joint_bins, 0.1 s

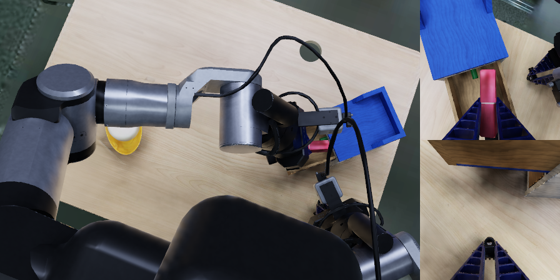R joints -4 -47 43 -107 -29 44 -91, 250 -178 38, 32 33 -89, 72 -70 0, 13. L joints -54 27 -66 -89 53 52 85, 338 -98 144, 13 -54 -83, -91 -40 12, 20. Camera 118 24 1226, 15 6 -99, 35 -94 0

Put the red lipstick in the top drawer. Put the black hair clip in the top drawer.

128 128 128 128 128 128 128 10 127 126 128 131 130 128 130 23
